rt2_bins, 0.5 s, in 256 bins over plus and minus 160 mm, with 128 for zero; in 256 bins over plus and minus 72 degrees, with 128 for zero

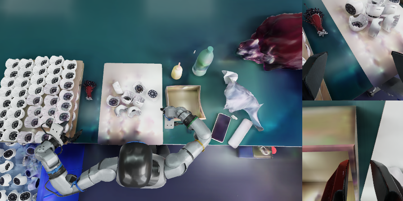R 295 -134 53, 27 0 -96, -1 100 0, 27. L 177 332 214, 71 -44 -55, -47 -88 9, 82. Camera 42 -46 1087, 29 1 -96, 1 -100 -1

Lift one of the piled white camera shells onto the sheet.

0 118 126 180 128 129 127 160 200 69 86 112 130 128 0
